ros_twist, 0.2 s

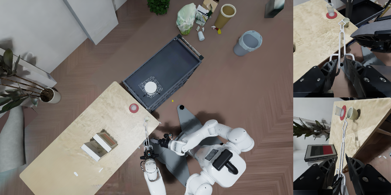R 374 213 112, 75 46 -47, -36 -31 -88, 22. L 338 294 111, 41 -30 -86, -60 -80 0, 22. Camera 493 166 1544, 12 -12 -99, -71 -71 0

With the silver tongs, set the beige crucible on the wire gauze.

right_twist: {linear: {x: 0.021, y: 0.016, z: -0.011}, angular: {x: 0.00, y: 0.02, z: -0.01}}
right_gripper: {position: 0.022}
left_twist: {linear: {x: -0.012, y: 0.008, z: -0.005}, angular: {x: -0.02, y: 0.01, z: -0.08}}
left_gripper: {position: 0.000}
